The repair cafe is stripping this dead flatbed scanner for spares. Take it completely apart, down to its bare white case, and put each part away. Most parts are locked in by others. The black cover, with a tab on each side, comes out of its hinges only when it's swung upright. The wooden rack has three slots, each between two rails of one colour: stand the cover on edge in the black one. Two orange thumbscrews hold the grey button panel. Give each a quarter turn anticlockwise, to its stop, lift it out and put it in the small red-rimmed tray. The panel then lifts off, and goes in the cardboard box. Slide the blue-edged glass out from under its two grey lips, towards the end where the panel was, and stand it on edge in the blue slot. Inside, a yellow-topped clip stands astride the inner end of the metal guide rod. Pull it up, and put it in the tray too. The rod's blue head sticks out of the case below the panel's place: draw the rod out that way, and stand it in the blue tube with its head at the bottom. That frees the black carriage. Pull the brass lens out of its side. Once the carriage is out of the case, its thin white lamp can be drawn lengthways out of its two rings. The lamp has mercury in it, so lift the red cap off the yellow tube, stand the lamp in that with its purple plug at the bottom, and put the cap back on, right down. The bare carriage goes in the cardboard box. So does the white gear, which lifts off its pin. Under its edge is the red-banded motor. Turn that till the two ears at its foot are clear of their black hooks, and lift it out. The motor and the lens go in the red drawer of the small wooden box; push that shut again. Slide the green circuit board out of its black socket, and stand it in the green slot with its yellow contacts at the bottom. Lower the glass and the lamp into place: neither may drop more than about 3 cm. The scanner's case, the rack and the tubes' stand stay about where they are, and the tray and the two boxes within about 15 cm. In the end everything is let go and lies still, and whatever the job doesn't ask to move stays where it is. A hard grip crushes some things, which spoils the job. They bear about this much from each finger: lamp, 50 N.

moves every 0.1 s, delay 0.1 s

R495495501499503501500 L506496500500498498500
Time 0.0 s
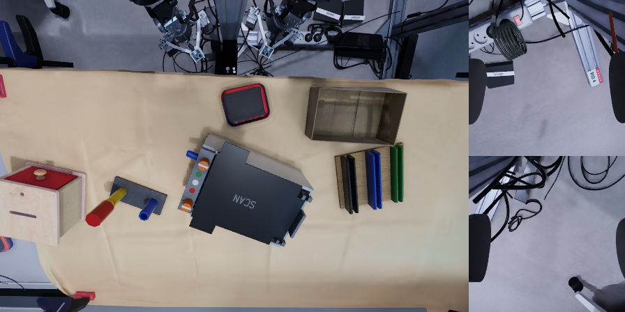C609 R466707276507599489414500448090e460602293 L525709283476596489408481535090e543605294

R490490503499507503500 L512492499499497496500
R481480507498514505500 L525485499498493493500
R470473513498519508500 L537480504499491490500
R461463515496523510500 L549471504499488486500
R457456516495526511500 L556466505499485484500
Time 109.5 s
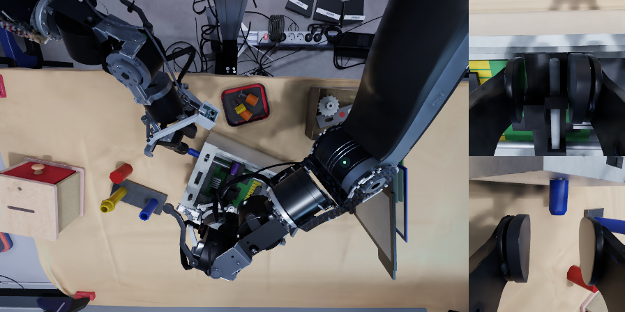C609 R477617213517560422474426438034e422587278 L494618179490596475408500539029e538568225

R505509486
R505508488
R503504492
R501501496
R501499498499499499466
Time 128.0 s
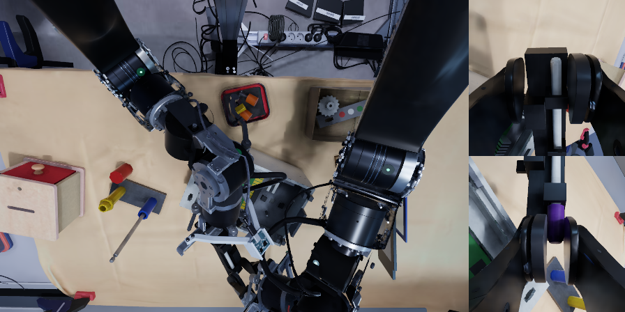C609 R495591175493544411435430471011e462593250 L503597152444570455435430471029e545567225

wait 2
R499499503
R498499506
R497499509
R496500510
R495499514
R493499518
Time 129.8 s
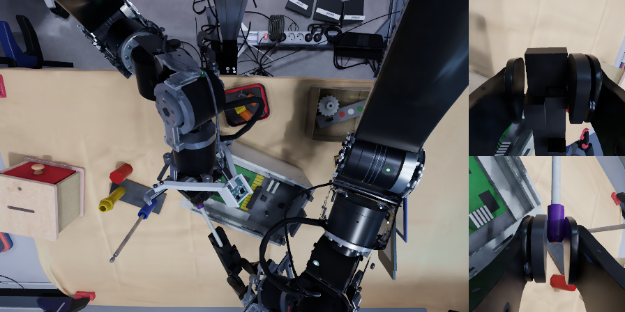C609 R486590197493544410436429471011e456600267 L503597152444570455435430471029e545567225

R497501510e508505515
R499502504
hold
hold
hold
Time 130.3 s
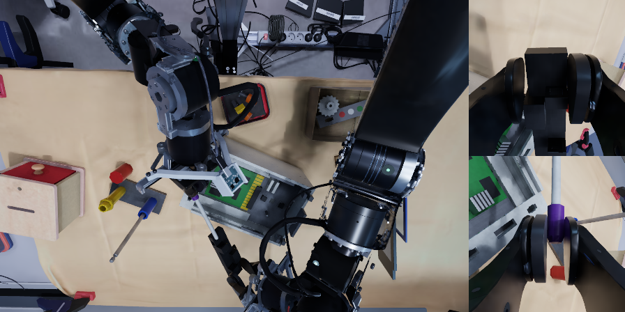C609 R484590200492544411436429470011e456601272 L503597152444570455435430471029e545567225

R503498502497497498490
R505496503493493497490
R504495504491490495490
R502497504490488494490
R501499501492488490490e470495521 L507499505496506495490
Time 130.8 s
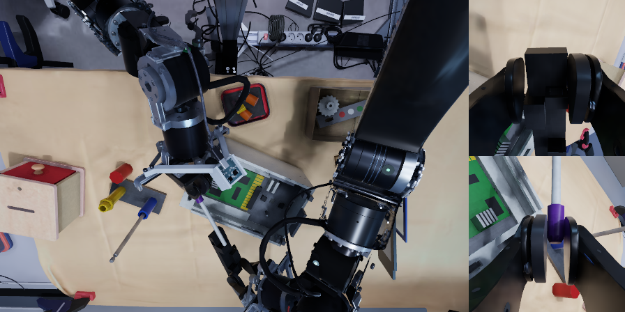C609 R487587201505534406434431471011e451601275 L503597152444570455435430471029e546567225

R497502499494489488490e470493520 L513499510493511491490
R495502496494490485490 L525499517488518483490e523510508
R494504496495489485490 L534501523486523478490e532510511
R493505495496489485490 L536501528485525477490
R493504494496490486490 L537502531485525476490
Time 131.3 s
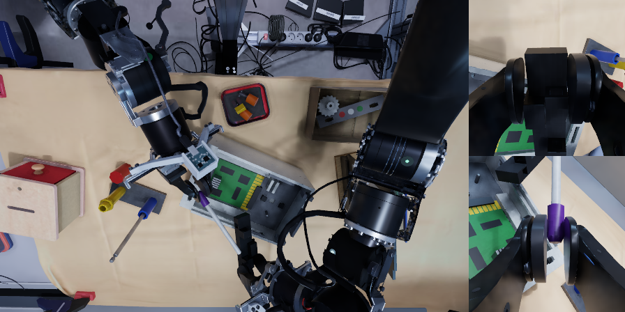C609 R489586200534516407424447463011e438598283 L510594160448574458417445505029e555570228

R494504494495490486490 L537505539485524475490
R494504494495490485490 L535508547486523475490
R494505494496490485490 L530512557489520477490
R495504494496490484490 L526516564491516478490e549497530
R495503493495490484490 L523517567492515479490e546491529
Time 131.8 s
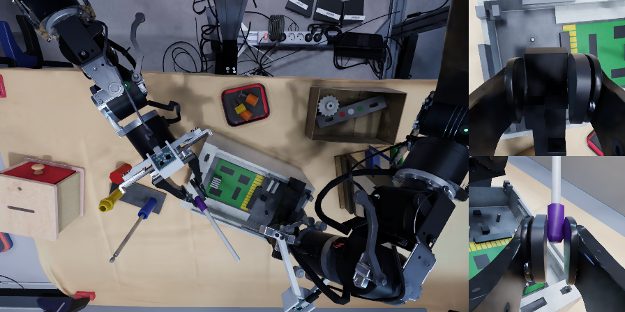C609 R488586198553495416420466451011e431594285 L523596181463582456414487549029e574573238

R495502492495490484490 L524516567492516478490
R496501492495489484490 L529516563492517478490
R496499491494489484490 L530518563493520479490
R497499491494490483490 L543523553495525479490e542479544
R498499491495490483490 L553527544497529479490e545470555
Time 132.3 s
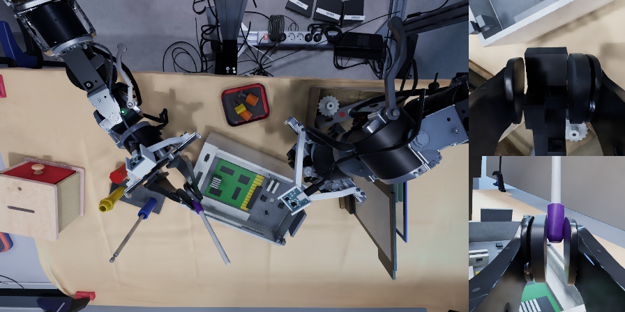C609 R486586196564471429424484437011e431594280 L533603211477585452437524574029e592569253

R501500492495489482490 L562529530499525480490
R501499492495489482490 L560531525501523483490
R502499492496491486504 L542532516502512489490
R502499493496493489490 L526531510502502493490e504503520
R502499496497496494500 L507529506e497515510
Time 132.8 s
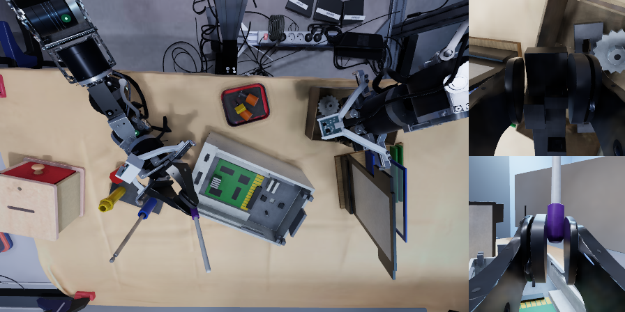C609 R485586193564447444434499425011e436595271 L555616222483589457477539589029e606558272

R503500497e497496490 L500530505
R503499499500499500504e493495494 L498527506
R502500500500499501490 L498522503
L499513502
L499506502
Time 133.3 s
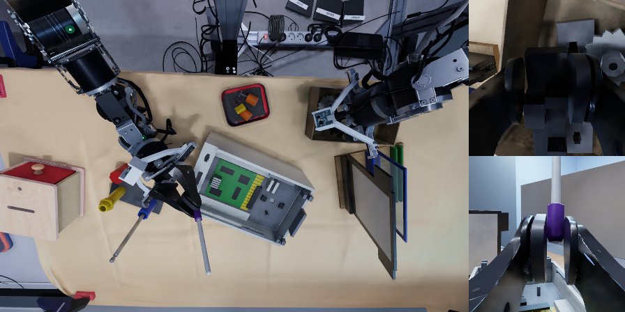C609 R486586192563444447436501423011e437594267 L556627223483589458477538590029e604563274

Le499504504
hold
hold
hold
hold
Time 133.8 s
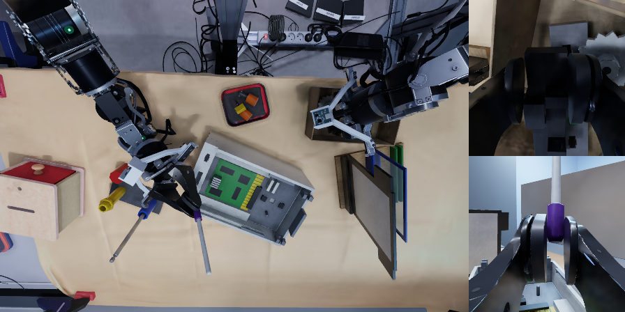C609 R486586192563444447436500423011e437594267 L555628224483589458477538590029e604564275

L500500499500500500514
L500501500500500500508
L501501500500500500506
hold
hold
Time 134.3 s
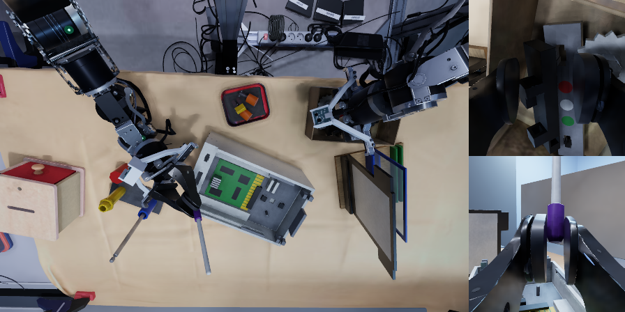C609 R486586192563444447436500423011e436594267 L555629224483589458478538590037e604564275

hold
L500491500
L500483500
L486468497498499507500
L475457493497498513500
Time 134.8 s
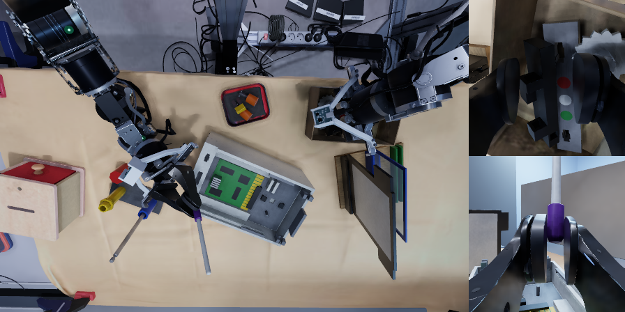C609 R486586192563444447436500423011e436594267 L554625225482590460477536590037e604564275

L455460486495496525494
L442467481494494533494
L439468477497493537495
L439464475499494539500
L445460470500493540500
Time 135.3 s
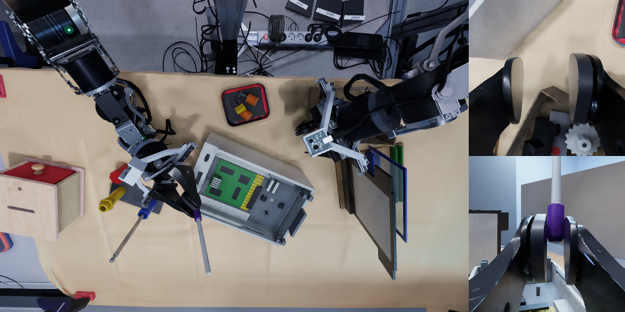C609 R486586192563444447436500423011e436594267 L531608217446570452453523585031e602567272

L447457468500494540500
L449456467500493540500
L448455467500493541500e461540483
L449458471501495539500e455541484
L450462474502496538500
